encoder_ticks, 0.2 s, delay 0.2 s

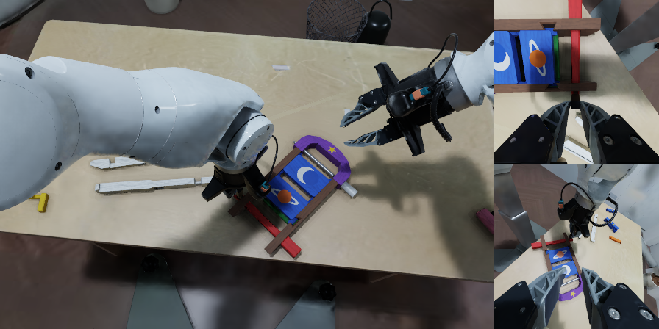R joints 12 -53 -37 -50 62 -41 78, 505 -186 219, -14 66 -74, 82 50 29, 24. L joints -22 -98 63 -76 -62 5 -41, 431 1 62, -1 -1 -100, -81 59 0, 13. Camera 181 -62 745, 41 7 -91, 17 -99 0
2183,1450,1626,1477,2755,1578,2939,24,1798,932,2759,1178,1345,2107,1576,13

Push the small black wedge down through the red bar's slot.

2183,1450,1626,1477,2755,1578,2939,24,1820,939,2748,1187,1366,2120,1578,0
